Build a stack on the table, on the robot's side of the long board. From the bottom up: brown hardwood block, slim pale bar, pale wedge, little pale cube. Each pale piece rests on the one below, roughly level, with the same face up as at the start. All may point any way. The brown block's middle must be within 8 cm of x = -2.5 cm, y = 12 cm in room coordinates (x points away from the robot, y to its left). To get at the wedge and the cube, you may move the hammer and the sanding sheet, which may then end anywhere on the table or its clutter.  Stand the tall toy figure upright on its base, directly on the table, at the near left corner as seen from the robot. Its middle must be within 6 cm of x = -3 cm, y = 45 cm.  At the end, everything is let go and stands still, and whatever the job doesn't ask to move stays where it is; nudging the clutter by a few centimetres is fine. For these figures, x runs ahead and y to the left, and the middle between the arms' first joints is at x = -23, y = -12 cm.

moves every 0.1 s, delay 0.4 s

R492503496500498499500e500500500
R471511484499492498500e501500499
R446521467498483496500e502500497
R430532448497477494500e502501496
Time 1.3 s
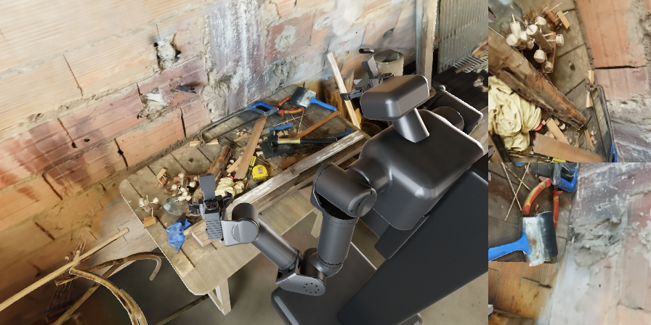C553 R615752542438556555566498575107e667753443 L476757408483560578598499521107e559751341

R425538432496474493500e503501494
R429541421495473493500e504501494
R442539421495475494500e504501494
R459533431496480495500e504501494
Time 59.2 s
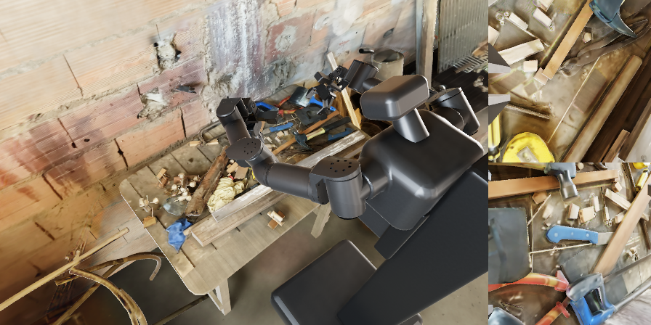C553 R582779538439576479464497593107e673726487 L526778485537592490469502405023e522711413

L504502501e503499503
hold
hold
hold
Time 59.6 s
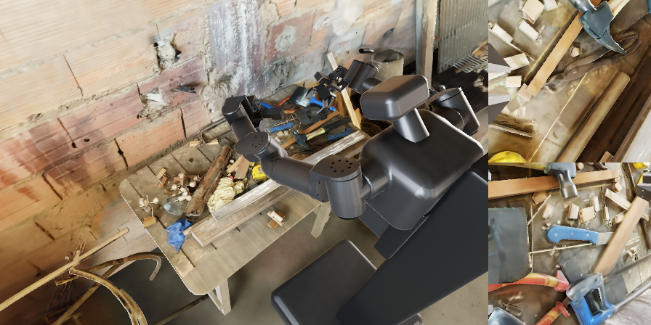C553 R582779538439576479464497593107e673726487 L531779488540591488472500404023e528710418

hold
L502506499
L505511498
L506514497
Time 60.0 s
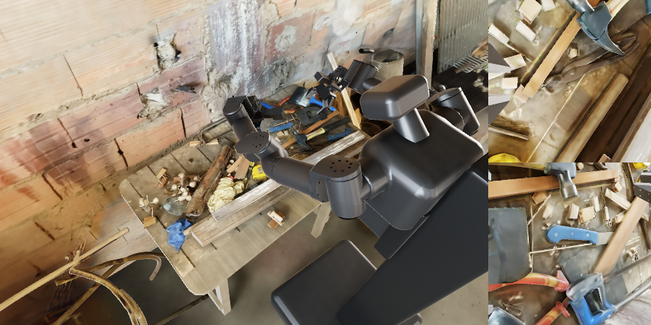C553 R582779538439576479464497593107e673726487 L531780488540591488472500404023e528711418

L507515497e506502503
L506511497
L505511497
L506513498
L506513497
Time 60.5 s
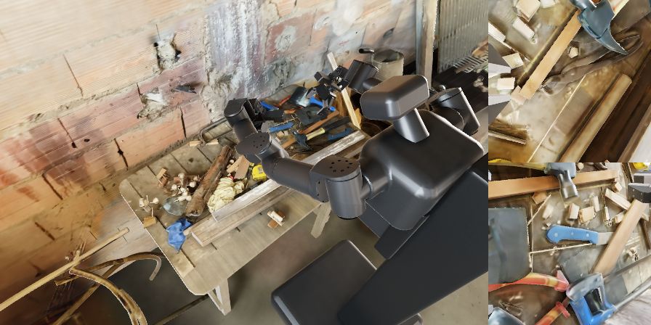C553 R582779538439576479464497593107e673726487 L533784488541591489472501404023e529712419

L505509497
L503507498
L502504499499500500486e505497505
L501501499499500500486
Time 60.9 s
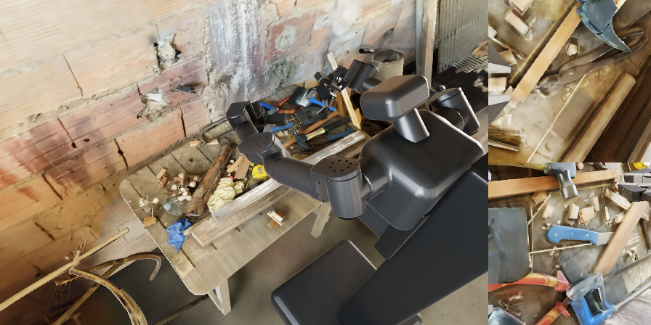C553 R582779538439576479464497593107e673726487 L535788487540591489472500404023e531712419

L499500499500501501491
L500501500500500500495
L500502499500500500495
L501501499500500500495
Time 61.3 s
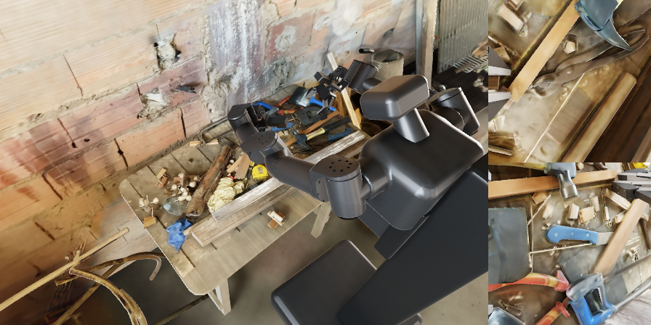C553 R582779538439576479464497593107e673726487 L536790486541591488472500404014e532713420

L501494499500500500504
L499489498e484502488
L500485500e485498490
L498486499
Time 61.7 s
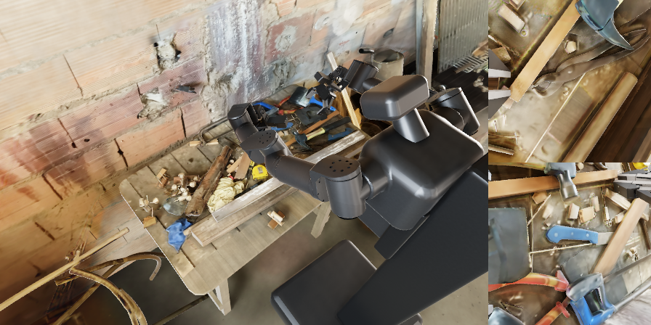C553 R582779538439576479464497593107e673726487 L536790487540591488472500404014e531713419

L499485500
L499485501
L500489501
L500489501
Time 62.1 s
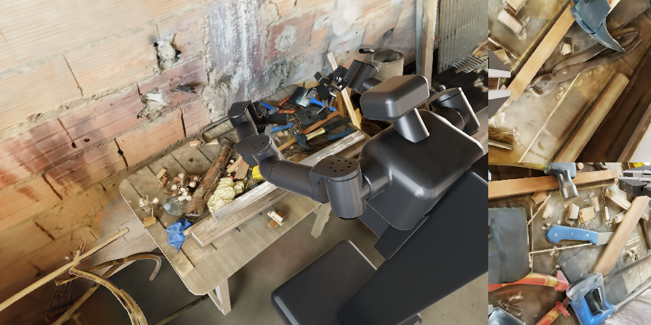C553 R582779538439576479464497593107e673726487 L536784486540591488472499404013e525713415

L500487500
L499484501e490489497
L499483501e489487498
L496484500
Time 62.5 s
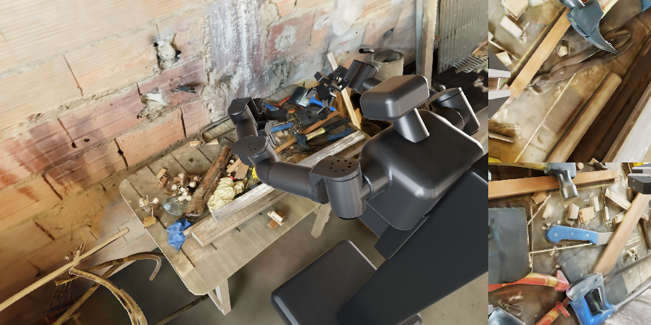C553 R582779538439576479464497593107e673726487 L536780486540591488472499404013e522712413

L499485500
L500490500
L500495501
hold
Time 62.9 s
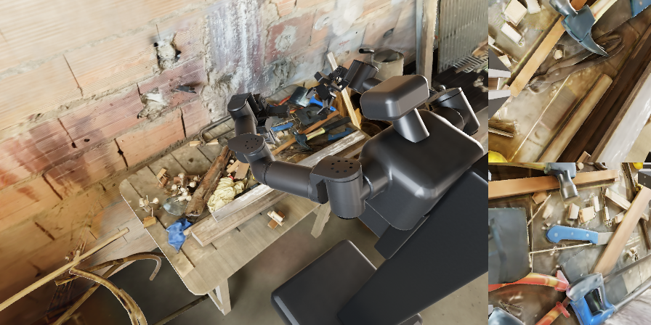C553 R582779538439576479464497593107e673726487 L536773486541591488472500404013e519709411

hold
hold
L502499500e500501500
L506502499500498497500e500505497
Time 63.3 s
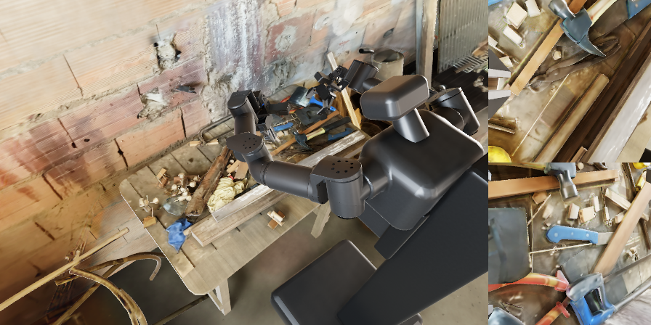C553 R582779538439576479464497593107e673726487 L536772486540591488472500404013e518709410

L512505497500497493500e500511493
L517508495501495490500e499517488
L521508494501492488500e499522482
L523508492501490486500e499526477
L523507490501488484500e500529472
L520506488501486484500e501531467
